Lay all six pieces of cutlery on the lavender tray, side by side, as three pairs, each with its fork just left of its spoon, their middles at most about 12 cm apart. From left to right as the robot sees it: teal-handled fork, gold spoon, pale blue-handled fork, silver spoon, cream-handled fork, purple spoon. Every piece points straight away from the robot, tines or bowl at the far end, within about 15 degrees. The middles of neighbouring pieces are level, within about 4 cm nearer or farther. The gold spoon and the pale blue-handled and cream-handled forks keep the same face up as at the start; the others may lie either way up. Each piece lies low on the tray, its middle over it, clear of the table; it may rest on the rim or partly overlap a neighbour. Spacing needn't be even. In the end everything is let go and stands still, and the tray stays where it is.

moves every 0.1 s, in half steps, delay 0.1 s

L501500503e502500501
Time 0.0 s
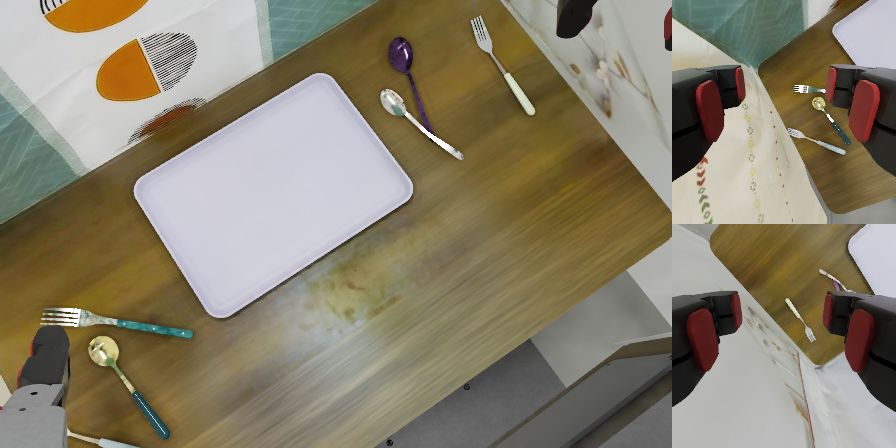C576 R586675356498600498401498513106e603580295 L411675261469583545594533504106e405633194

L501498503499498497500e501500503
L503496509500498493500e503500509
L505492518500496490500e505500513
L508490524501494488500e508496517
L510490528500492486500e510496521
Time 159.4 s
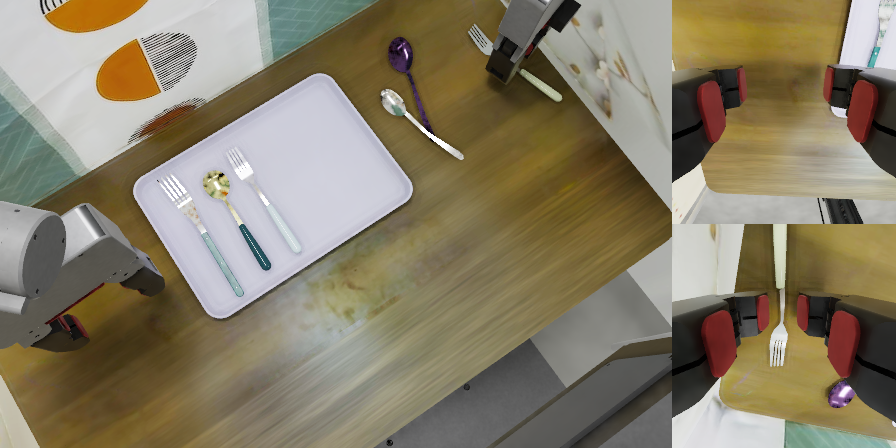C576 R575751385498600500436498423054e589612324 L424731279500600500583500556106e423606212

R500500500500500500506
hold
R500500500500500500512
hold
hold
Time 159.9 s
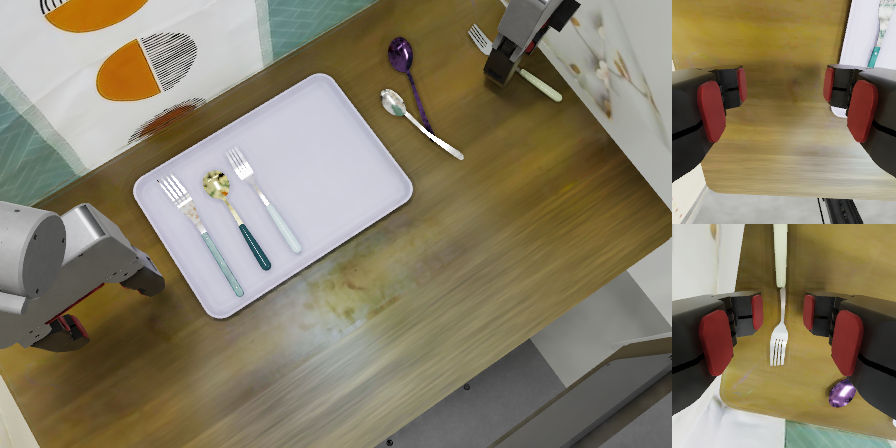C576 R575751385498600500436499423052e588612324 L424731279500600500583500556106e423606212

R500500500500500500515
hold
R500500500500500500505
R500500500500500500513
hold
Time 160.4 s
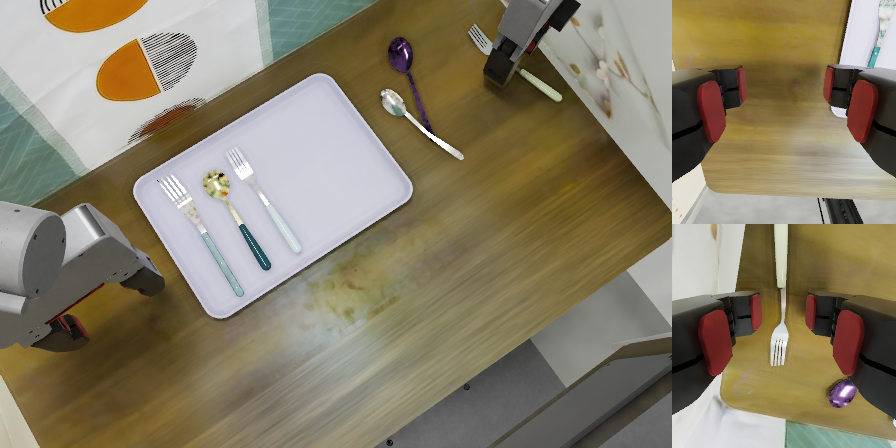C576 R575751385498600500436499423056e588612324 L424731279500600500583500556106e423606212

R500500500500500500510
hold
hold
R500500500500500500511
hold
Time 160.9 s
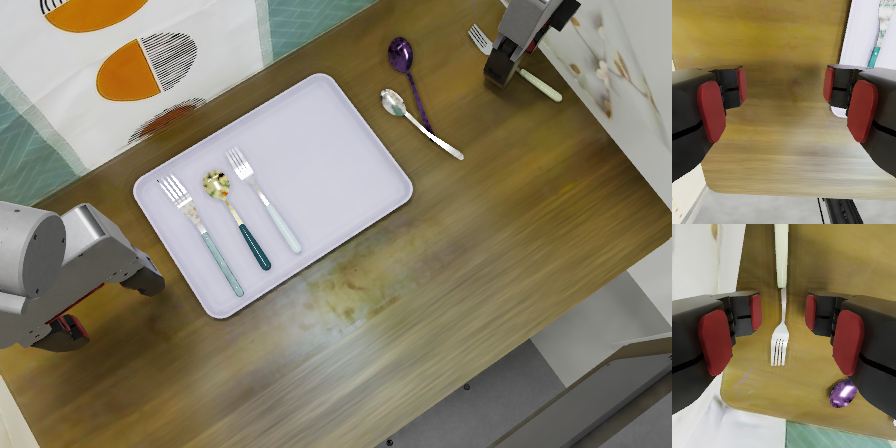C576 R575751385498600500436499423062e588613325 L424731279500600500583500556106e423606212

hold
R500500500500500500515
hold
R500500500500500500505
R500500500500500500511
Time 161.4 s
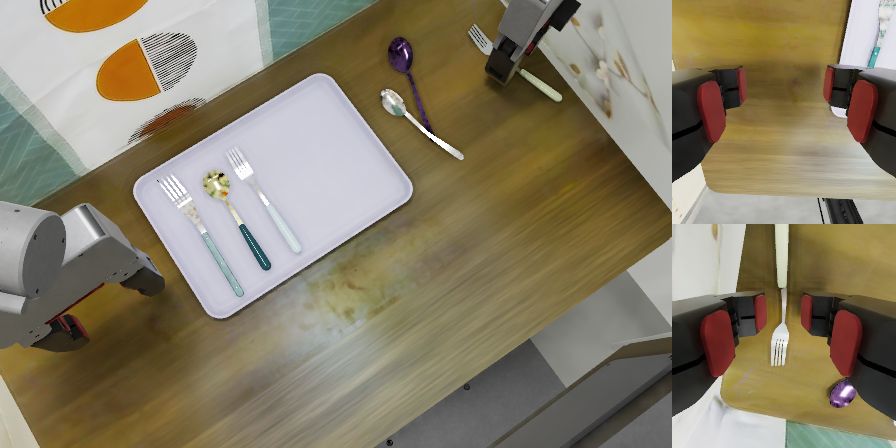C576 R575751385498600500436499423058e588613325 L424731279500600500583500556106e423606212

hold
R500500500500500500510
hold
hold
R500500500500500500513
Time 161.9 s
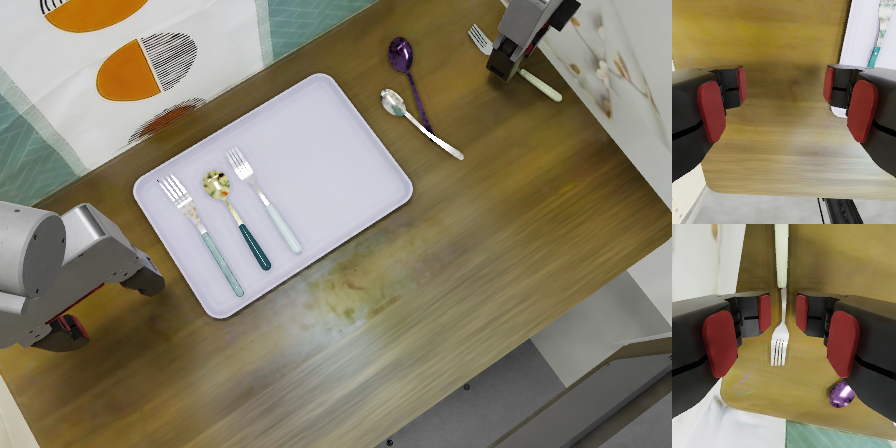C576 R575751385498600500436499423052e588613325 L424731279500600500583500556106e423606212

hold
hold
R500502500500500500509
R500504500500500500495
R500506500500500500507
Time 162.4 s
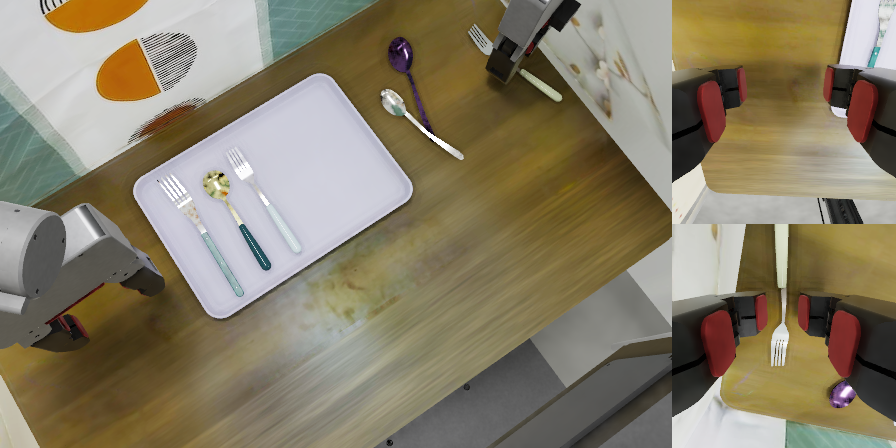C576 R575751385498600500436499423052e588613325 L424731279500600500583500556106e423606212

R500506500500500500508
R500506500
R499504502500500500511
R500504500
R500504500
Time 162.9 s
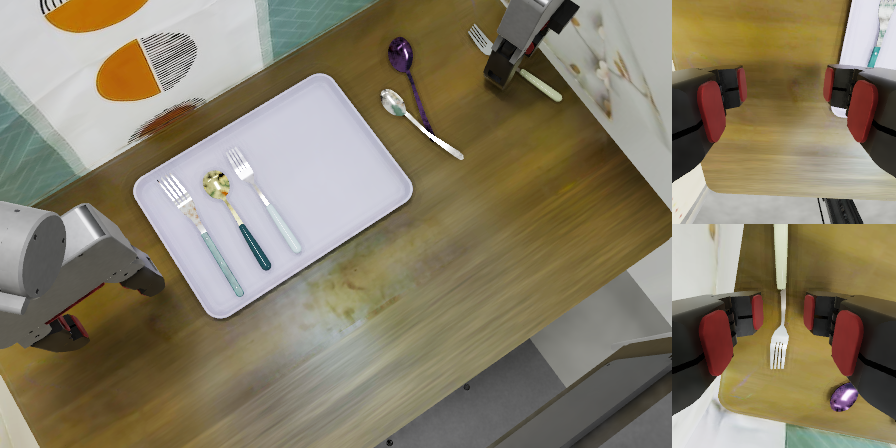C576 R575753385499600499436499423050e588613325 L424731279500600500583500556106e423606212

R500504500500500500511
R500504500
R500504500
R500504500500500500516
hold
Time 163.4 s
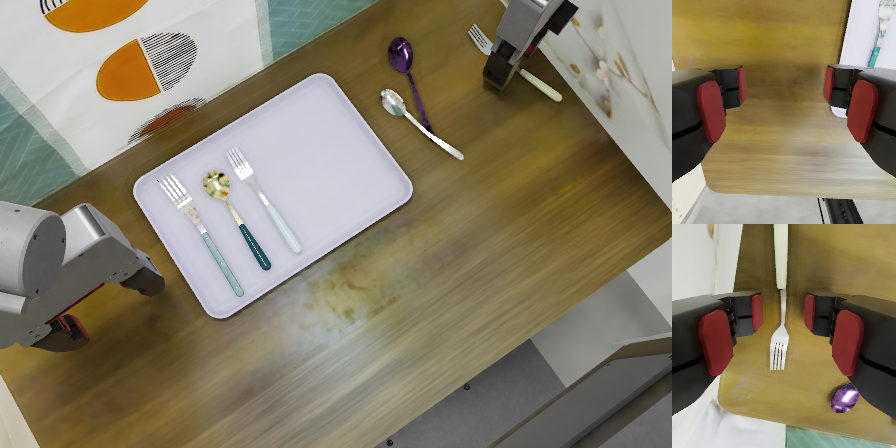C576 R575753385498600500436499423058e588614325 L424731279500600500583500556106e423606212

R500502500
R500502500500500500514
hold
R500500500500500500506
R502500501500500500509
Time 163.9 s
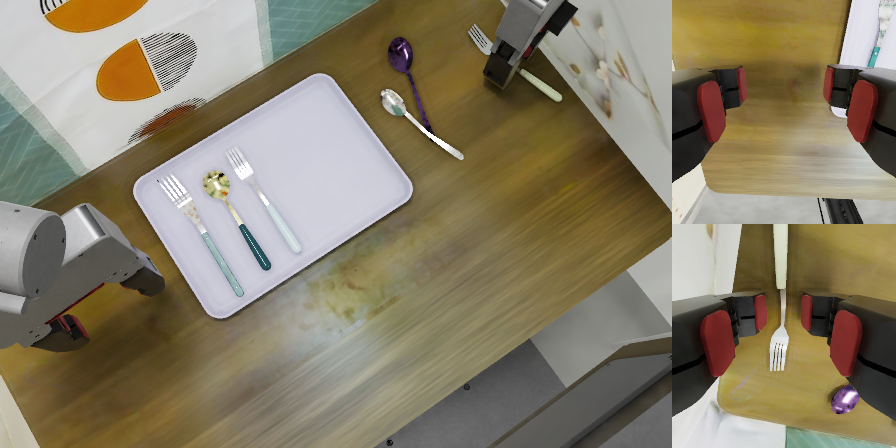C576 R575754385498600499436499423057e588614325 L424731279500600500583500556106e423606212

hold
R500502500500500500511
hold
hold
R500500500500500500513
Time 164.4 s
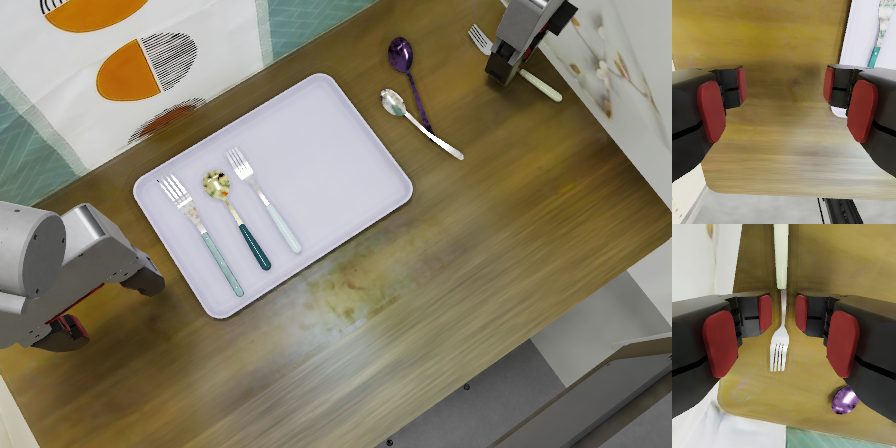C576 R575754385498600499436499423051e588614325 L424731279500600500583500556106e423606212

hold
hold
R500500500500500500510
hold
R500500500500500500508
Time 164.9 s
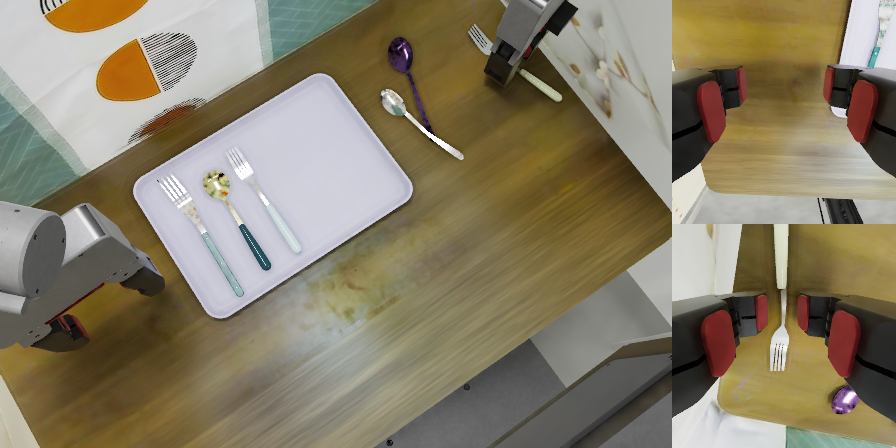C576 R575754385498600500436499423052e588614325 L424731279500600500583500556106e423606212

R500500500500500500505
hold
R500500500500500500511
hold
hold
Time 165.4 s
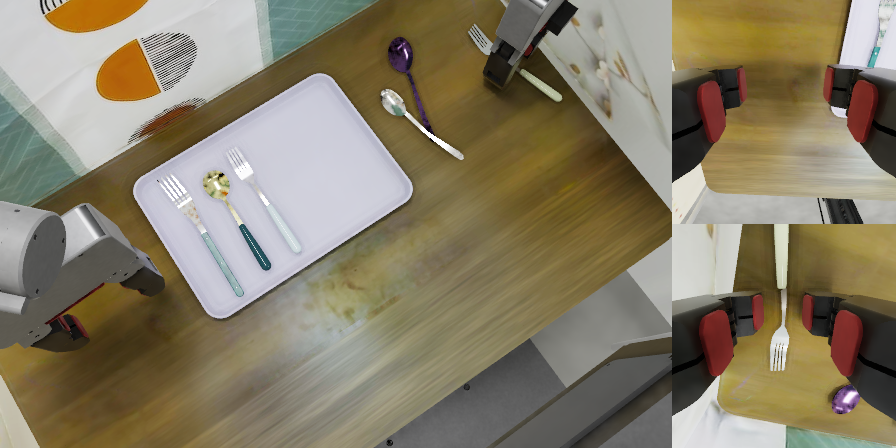C576 R575754385498600500436499423050e588614325 L424731279500600500583500556106e423606212

R500500500500500500515
hold
R500502500500500500505
R500502500500500500510
hold
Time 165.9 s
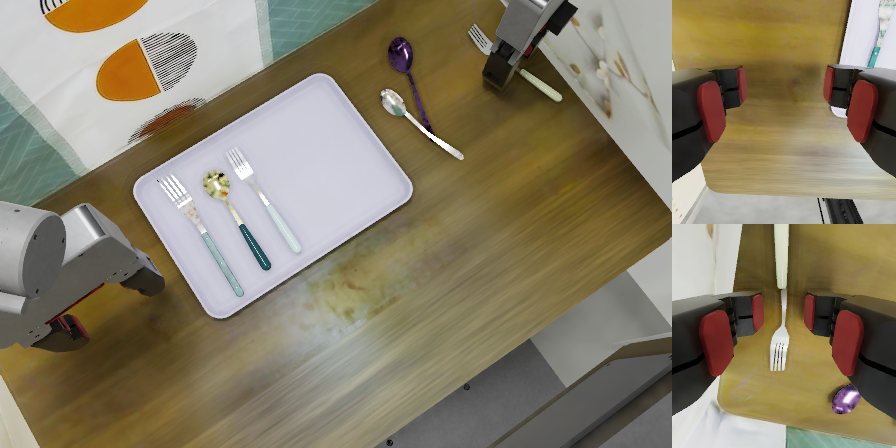C576 R575754385498600500436499423053e588614325 L424731279500600500583500556106e423606212

R500500500500500500508
hold
hold
R500500500500500500511
hold
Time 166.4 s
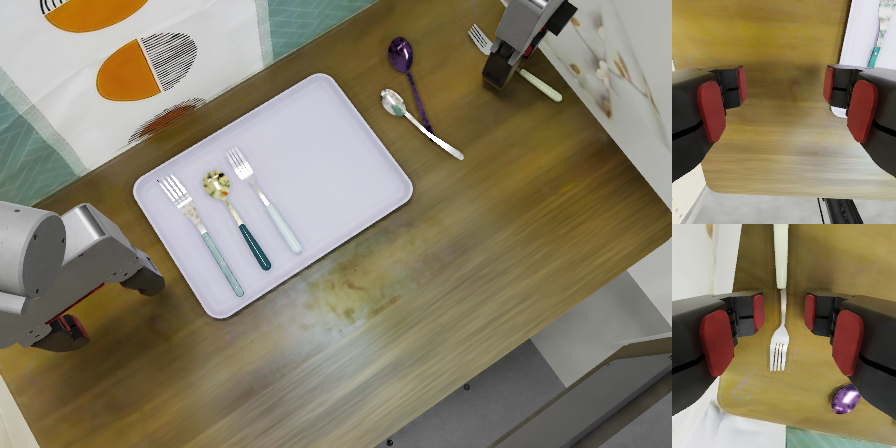C576 R575754385498600500436499423057e588614325 L424731279500600500583500556106e423606212

hold
R500502500500500500507
hold
hold
hold
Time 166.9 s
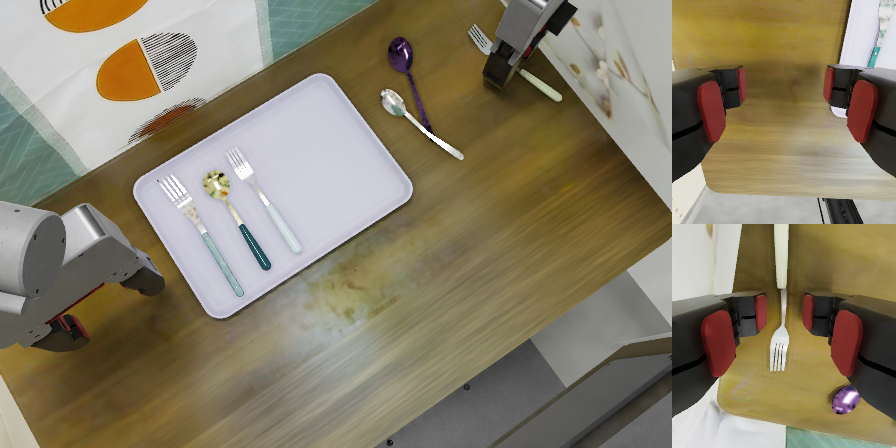C576 R575754385498600500436499423055e588614325 L424731279500600500583500556106e423606212

hold
R500500500500502500496
hold
hold
hold
R500502500501500498491
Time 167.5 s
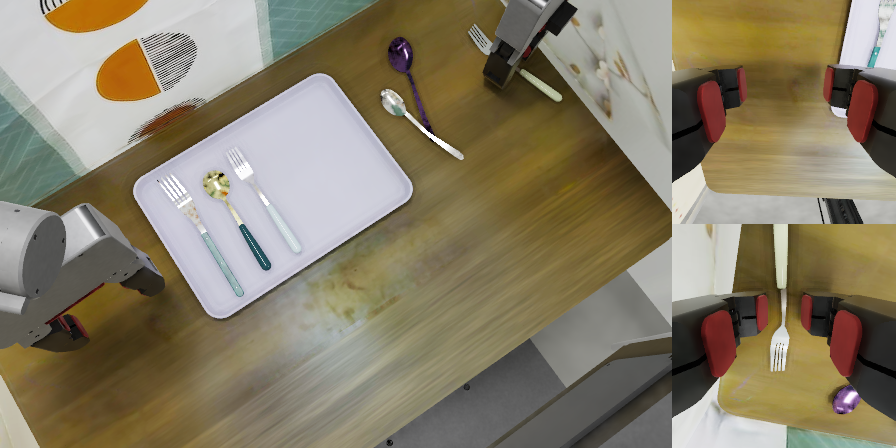C576 R575754385498600500436499423052e588614325 L424731279500600500583500556106e423606212

R500502500501500498492
R500502500
hold
R500502500500500500496
R500502500500500500491
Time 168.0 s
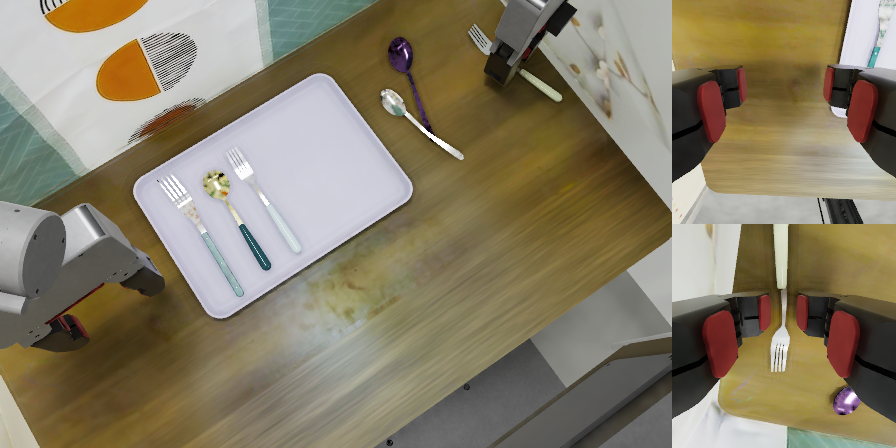C576 R575755385499600500435499424035e588614325 L424731279500600500583500556106e423606212

R500502500
hold
R500502500500500500495
R500502500500500500492
R499500497
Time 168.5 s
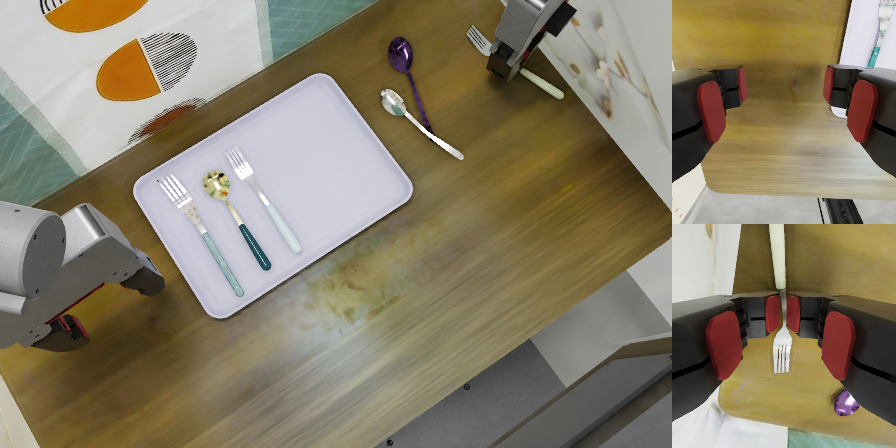C576 R575755385499600500435499424015e588615325 L424731279500600500583500556106e423606212

R498498499500500500516
R497498493497500501492
R498496499
R498498499500500500505
R500500500500500500511
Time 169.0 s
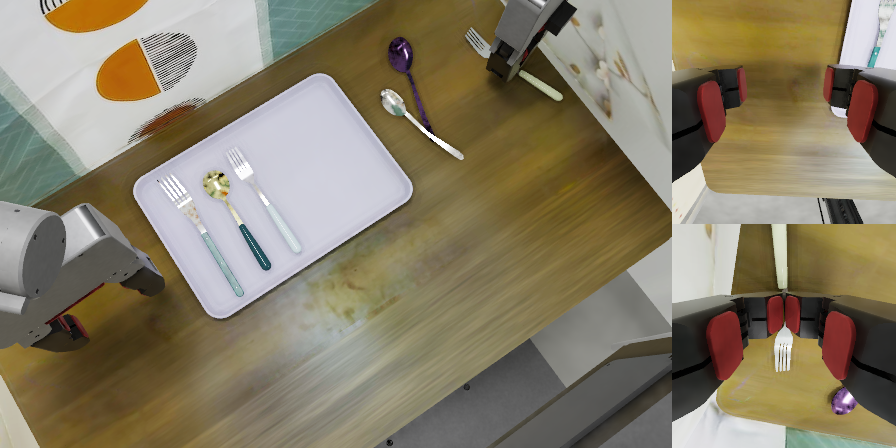C576 R575754385499600499436498423011e588615325 L424731279500600500583500556106e423606212

R500500500500500500513
hold
hold
R500500500500500500505
R500500500500500500518
